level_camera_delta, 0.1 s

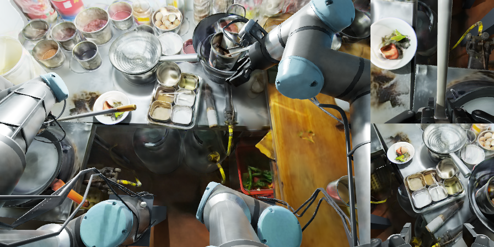R 153 545 393, -36 91 22, 53 0 85, 77. L -517 727 307, 5 100 1, -1 1 -100, 23. Camera 988, -1 93 38, 100 1 0

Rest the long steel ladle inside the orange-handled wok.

R500500500500500500499 L439503407499480498477
